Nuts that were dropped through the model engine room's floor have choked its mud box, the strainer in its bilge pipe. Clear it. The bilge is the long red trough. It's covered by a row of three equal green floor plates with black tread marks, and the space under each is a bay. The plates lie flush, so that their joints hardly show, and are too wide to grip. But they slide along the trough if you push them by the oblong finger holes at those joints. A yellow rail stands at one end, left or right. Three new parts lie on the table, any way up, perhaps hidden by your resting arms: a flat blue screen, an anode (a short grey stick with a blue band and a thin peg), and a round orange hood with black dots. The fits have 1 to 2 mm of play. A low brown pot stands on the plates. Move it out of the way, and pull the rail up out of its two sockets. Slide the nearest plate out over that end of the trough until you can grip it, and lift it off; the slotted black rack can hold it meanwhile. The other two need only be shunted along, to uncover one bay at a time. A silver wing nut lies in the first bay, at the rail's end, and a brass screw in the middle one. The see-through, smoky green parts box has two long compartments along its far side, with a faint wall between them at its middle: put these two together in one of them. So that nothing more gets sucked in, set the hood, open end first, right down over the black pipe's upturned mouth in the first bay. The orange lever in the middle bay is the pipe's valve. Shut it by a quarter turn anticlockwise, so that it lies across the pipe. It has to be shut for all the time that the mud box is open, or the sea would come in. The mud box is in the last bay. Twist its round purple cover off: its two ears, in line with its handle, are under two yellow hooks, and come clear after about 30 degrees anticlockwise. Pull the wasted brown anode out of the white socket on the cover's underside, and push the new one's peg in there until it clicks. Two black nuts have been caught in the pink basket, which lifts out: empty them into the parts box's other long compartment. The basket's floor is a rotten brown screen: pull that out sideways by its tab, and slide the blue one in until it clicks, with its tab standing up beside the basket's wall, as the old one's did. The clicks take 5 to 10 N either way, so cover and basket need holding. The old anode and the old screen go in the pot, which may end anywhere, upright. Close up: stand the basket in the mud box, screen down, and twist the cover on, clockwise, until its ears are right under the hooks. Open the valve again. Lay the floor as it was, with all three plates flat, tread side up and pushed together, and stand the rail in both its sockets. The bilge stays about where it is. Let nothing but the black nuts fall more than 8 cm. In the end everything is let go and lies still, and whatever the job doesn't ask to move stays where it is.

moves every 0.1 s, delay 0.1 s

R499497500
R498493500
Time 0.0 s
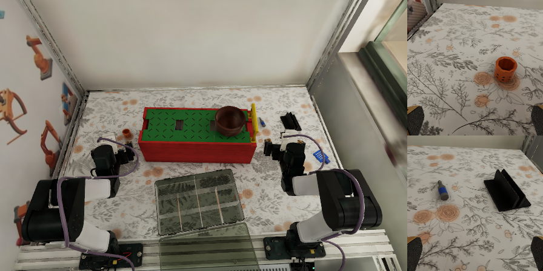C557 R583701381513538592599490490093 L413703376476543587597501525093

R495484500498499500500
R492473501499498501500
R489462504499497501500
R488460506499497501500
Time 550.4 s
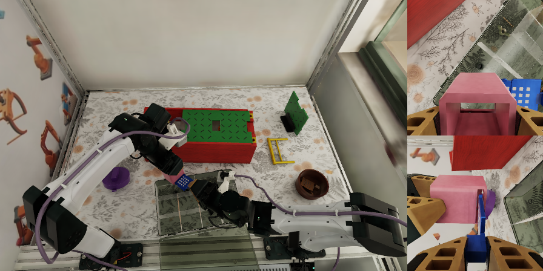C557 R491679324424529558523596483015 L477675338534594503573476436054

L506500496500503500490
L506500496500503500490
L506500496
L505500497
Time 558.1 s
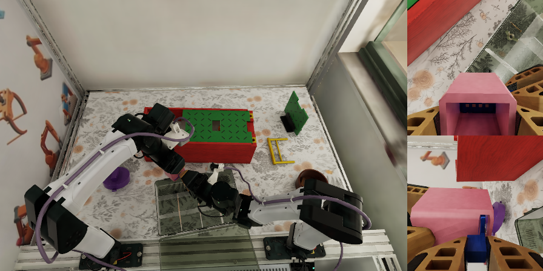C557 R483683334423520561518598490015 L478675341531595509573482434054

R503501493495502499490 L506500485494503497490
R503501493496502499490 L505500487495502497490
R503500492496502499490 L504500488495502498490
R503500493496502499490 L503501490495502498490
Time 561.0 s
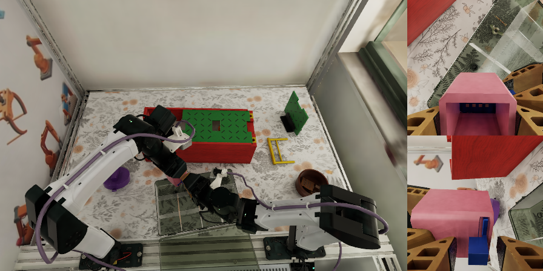C557 R485683330426525562520597485035 L480675337534594502570476433054

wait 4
R502499498 L498499503
R505498495 L496500505
R511496490 L493494513501497501490
R518498486500500498500 L488490522502495502490
R524498486502499495500 L483480533504490505490
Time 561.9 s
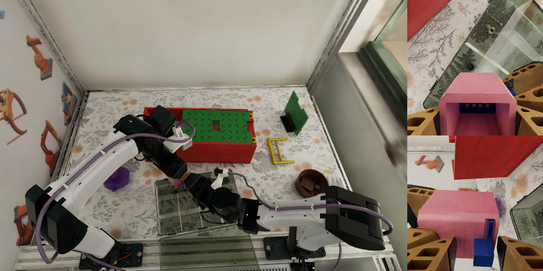C557 R487680329426524563519597485035 L481674335537593499569471433054

R530502486504499490500 L479475545507487508490
R530515490505498480500 L476471553510483510490
R527525494506497472500 L474471555512481511490
R526532498507496466500 L470476556513478512490
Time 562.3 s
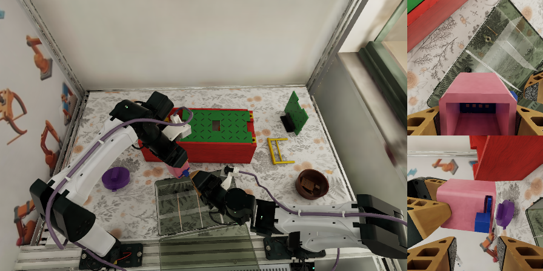C557 R494670328427520565519598491035 L481664343539592501573470438054

R526530501508495464500 L467482557515476512490
R526523503508494465500 L465488563516473513490
R524518503508493467500 L464492569517471513490
R517521499505493473500 L467495562516475512490
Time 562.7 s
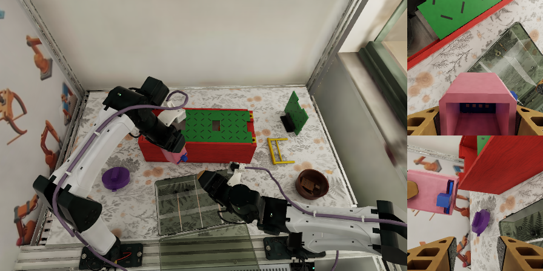C557 R501671330433530567541591500035 L478659350536593509581474448054

R517523498504491472500 L466496565516474512490
R519523498503490470500 L466494571518472513490
R515519498502491476500 L469492566518476512490
R509517495500491482500 L470494555516480511490
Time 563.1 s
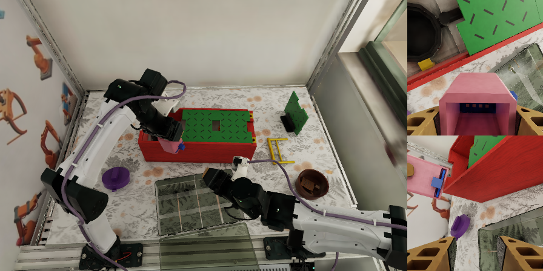C557 R506671333438538569558581507035 L475659360529594516590479461054

R511519495500490479500 L468496558515478512490
R517517498501489475500 L465496569516474513490
R515514497501490479500 L466498564515476513490
R516514496500489477500 L462505561512475515490
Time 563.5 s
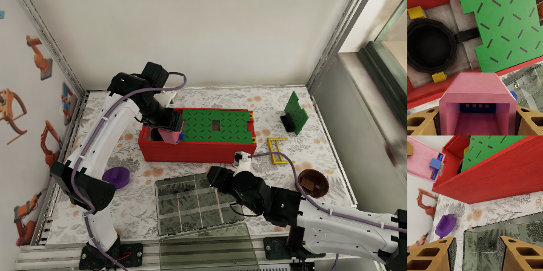C557 R511670335442544569570570513035 L473660370524594522595482473054

R518517496500487474500 L460507559511474516490
R524515499499486470500 L462505557511476515490
R527515499499484469500 L461506550510478515490
R527515498498482469500 L462502538509482514490
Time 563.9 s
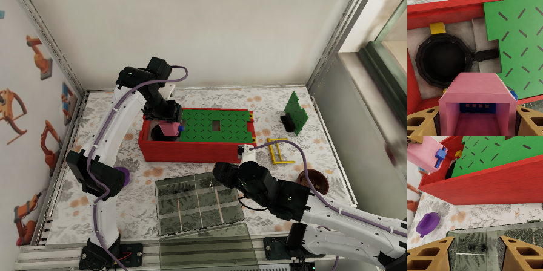C557 R516668338447551568580557519035 L472664378518596524598486484054

R527517496497481469500 L464496532510486513490
R527517495495479469500 L465494529511488512490
R527517494494478469500 L465494530511489512490
R528517495492476470500 L466499530512489512490
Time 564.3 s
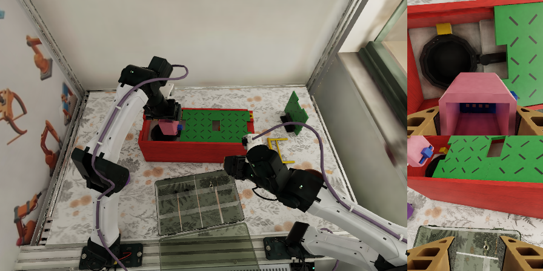C557 R525664342455561566589535529035 L471664379515596523598487488054

R527520494491475471500 L466503530512489512490
R526520493489474474500 L467514531512489512490
R523520491489473477500 L467515532514489511490
R522518491488473480500 L468512535518489509490
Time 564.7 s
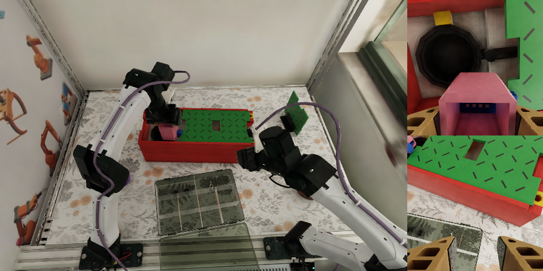C557 R537662348464572559590511542035 L470672378513598517599489489054

R521516491488472482500 L470516535518490509490
R519514491487472485500 L470519536515490510490
R517514491487472487500 L470522537513490512490
R515514489488473491500 L470521537510490513490
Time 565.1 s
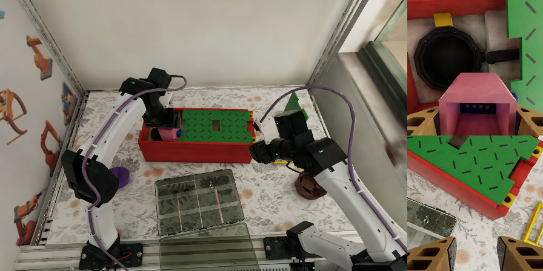C557 R545660351467579552584499554035 L470672377516596524598486488054

R512514488488475494500 L471521537510490513490
R508514487488477496500 L470521537509489514490
R500514486489481499500 L470521537509489514490
R497514486489484500500 L470521537509490514490
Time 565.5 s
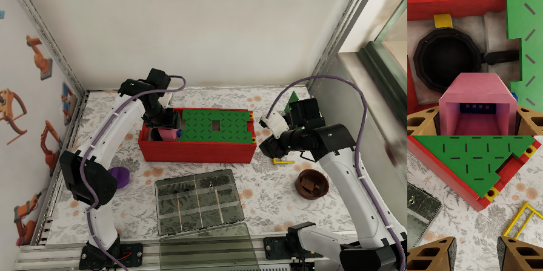C557 R552660353468584544574493566035 L470672377517595525598486488054

R497513486490486501500 L470520537509490514490
R499511489490488502500 L470520536509490514490
R500512489490488502500 L470520536508489514490
R497512489490489503500 L470521536508489514490
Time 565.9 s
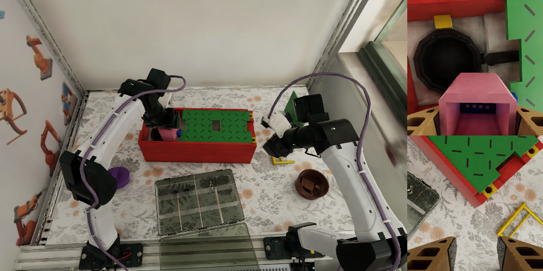C557 R555659354467585541568491572035 L470672377517595526598486488054

R496512488490489504500 L470520536509490514490
R496512489490490504500 L470520536508490514490
R495512489490491504500 L470521536508490514490
R493513488490493505500 L470520536508490514490
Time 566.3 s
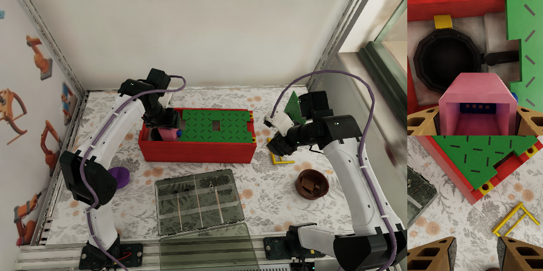C557 R557659355467586539564491576035 L470672378517595526598486488054

R491513487490494505500 L470520536508490514490
R491513487490495505500 L470520536508489514490
R491512487490495505500 L470520536508489514490
R491512488490495505500 L470521536508490514490
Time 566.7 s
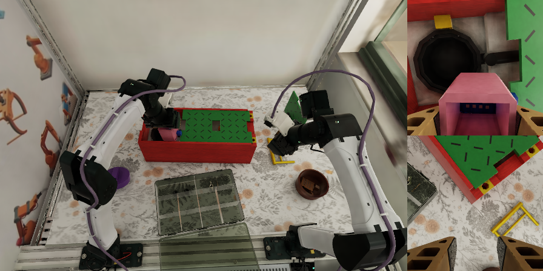C557 R557659354467586538563491577035 L470672378517595526598486488054

R491512488490496506500 L470521536508490514490
R491513488490496506500 L470520536508490514490
R491513488490496506500 L470520536509490514490
R491513488490496505500 L470521536508490514490
R490513488490496505500 L470521536508489514490
R491513488490496505500 L470520536508489514490
R491513488490496505500 L470520536508490514490
R491513488490496505500 L470520536508490514490
R491513489490496505500 L470520536508490514490
R491513489490496505500 L470521536508490514490
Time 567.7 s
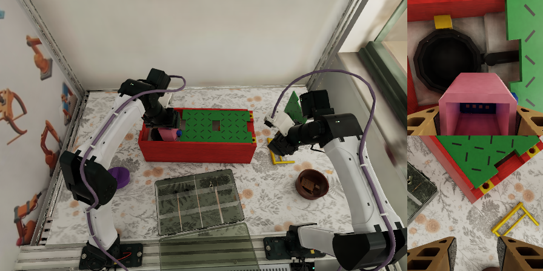C557 R557659354466586537563491578035 L470672378517595526598486488054

R491511490492496505500 L470520536508490514490
R492509490493497505500 L470521536508489514490
R493509491494497504500 L470520536508489514490
R493509491494497504500 L470520536508490514490
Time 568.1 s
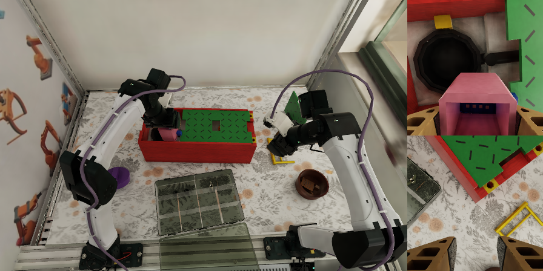C557 R557660354465587535562494578035 L470672378517595526598486488054

R493509491494497504500 L470521536508490514490
R493509491494497504500 L470520536508490514490
R493509491494497504500 L470521536508490514490
R493509491494497504500 L470520536508490514490
R494509491494497503500 L470520536508489514490
R496509493494498502500 L470520536508489514490
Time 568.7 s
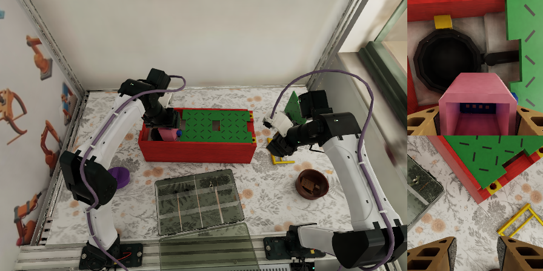C557 R556660353463587533561496579035 L470672378517595526598486488054

R498508495495499501500 L470520536508490514490
R499507496496499501500 L470520536508490514490
R499506497 L470520536508490514490
R499505497 L470520536508490514490
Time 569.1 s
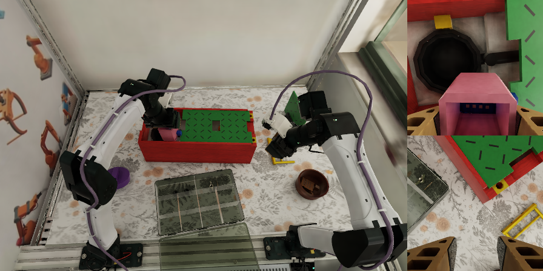C557 R555661352461587531560498580035 L470672378517595526598486488054

R500505498 L470520536508490514490
R500505498 L470520536508489514490
R500505498 L470520536508489514490
R500505498 L470520536508490514490
R500505498 L470520536508490514490
R500505499 L470521536508490514490
R500505499 L470520536508490514490
R501505499 L470521536508490514490
R501503499 L470520536508489514490
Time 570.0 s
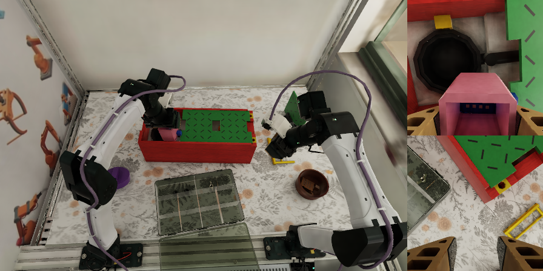C557 R555661352461587530560499580035 L470672378517595526598486488054

R501503499 L470521536508489514490
R500503499 L470520536508490514490
R500503499 L470521536508490514490
R500503499 L470520536508490514490
R500503499 L470520536508490514490
R500502499 L470521536508490514490
L470520536508489514490
L470520536508489514490
L500500500500500500490
hold
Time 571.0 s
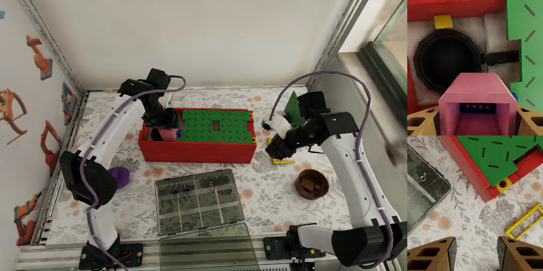C557 R555662351461588529560500580035 L470672377517595525598485488054

L495501503
L490501507502497504490
L488502507502497505490
L489502507502497505490
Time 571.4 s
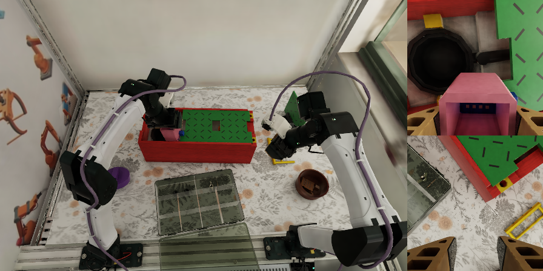C557 R555662351461588529560500580035 L472672377521595525598482487054

L489502507502497505490
L489502507502497505490
L489502507502497505490
L489502507502497505490
L489502507502497505490
L489502507502497505490
L489502506502497505490
L490502506502497505490
L490502506502497505490
L489502506502497505490
L489502506502497505490
L489502506502497505490
L490502506502497505490
L490502506502497505490
L491501506502497504490
L491501506502498504490
L491501506502498504490
L491501506502498504490
L491501506502497504490
L491501506502497504490
L492501506502498503490
L492501506502498503490
L492501506502498503490
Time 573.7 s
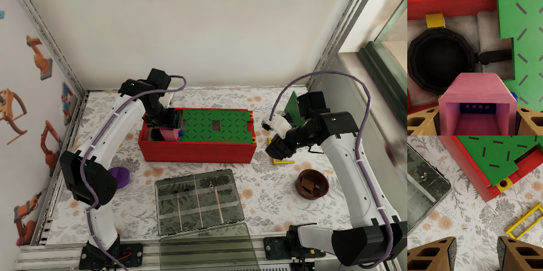C557 R555662351461588529560500580035 L471672377520595525598483487054

L492501506502498503490
L493501506502498503490
L493501506502498503490
L494501505502498503490
L493501505502498503490
L493501505502498503490
L493501505502498503490
L493501505502498503490
L494501505502498503490
L494501505502498503490
L495501504502498502490
L495501504501499502490
L495501504501499502490
L495501504502499502490
L496501504502499502490
L496501504501499502490
L495501504501499502490
L495501504501499502490
L495501504502499502490
L496501504502499502490
L499501502501499501490
L504500499500501499490
L507499497499502497490
L505499498499501497490
L505499498
L504499498
L504499499
L504499499
L504499499
L504499499
L504499499
L504499499
L504499499
L504499499
L504499499
L504499499
L504499499
L503495499
L503492499
L501481502502500499490
L498471506504499500490
L491467513507496502490
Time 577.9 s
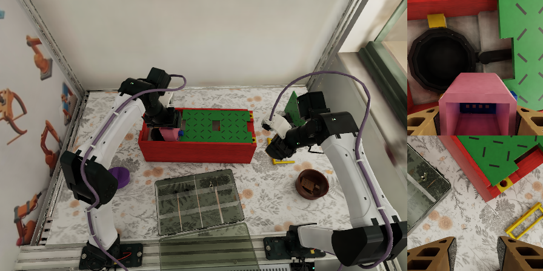C557 R555662351461588529560500580035 L471670377519595524598483488054

L485469521510494505490
L479482526509492509490
L474493530507491512490
L475501528505491512490
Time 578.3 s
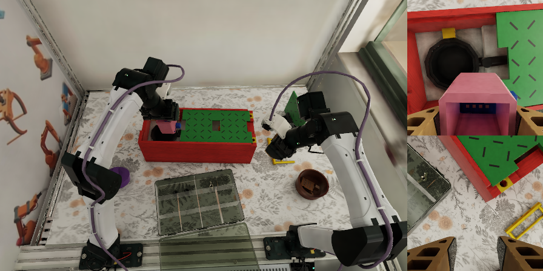C557 R555662351461588529560500580035 L469662380515594529599488489054

L478503523504492510490
L485500515504494507490
L490494512505496504490
L493491512506497502490
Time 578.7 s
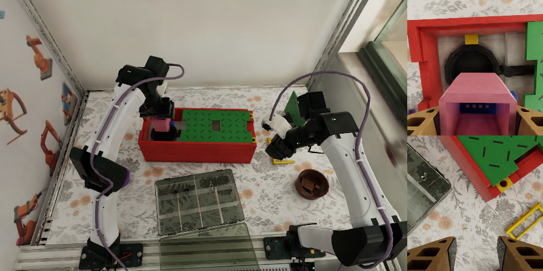C557 R555662351461588529560500580035 L464666383504596528600497494054

L495491512506497501490
L496493512506497501490
L496494512506497500490
L496494512506497500490
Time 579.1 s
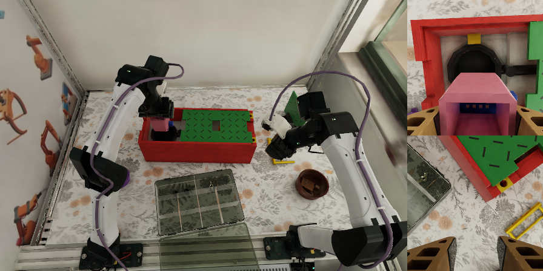C557 R555662351461588529560500580035 L463665383503596528600498494054

L497494512505498500490
L497498512505498500490
L497501512506498500490
L497511512506498500490
L497515513507498500490
L498503516511498498490
L499490519515498497490
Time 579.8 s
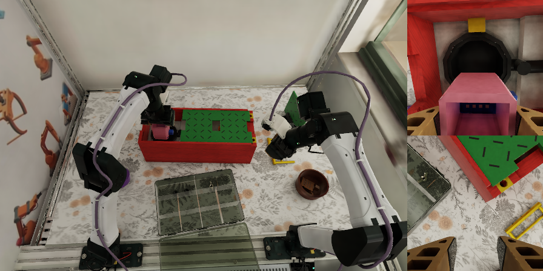C557 R555662351461588529560500580035 L463676381500598519600501494054

L499484520516498496490
L498485518515498496490
L498487517513498497490
L498488517512498497490
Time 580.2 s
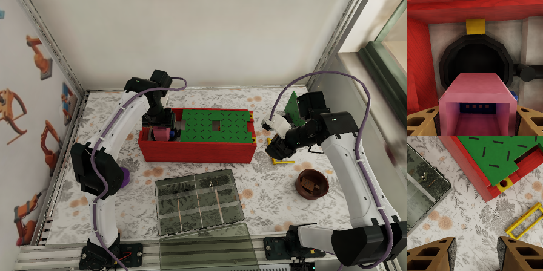C557 R555662351461588529560500580035 L463680382501598522600500495054

L498485517512498497490
L498485516512498498490
L498485515512498498490
L498485514512498498490
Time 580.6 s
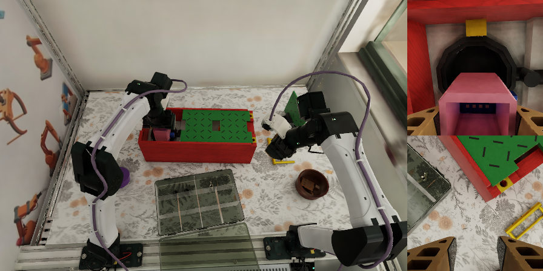C557 R555662351461588529560500580035 L463683383501597522600500495054

L498482514512498498490
L498479514512498497490
L498477515512498497490
L498477514512498498490
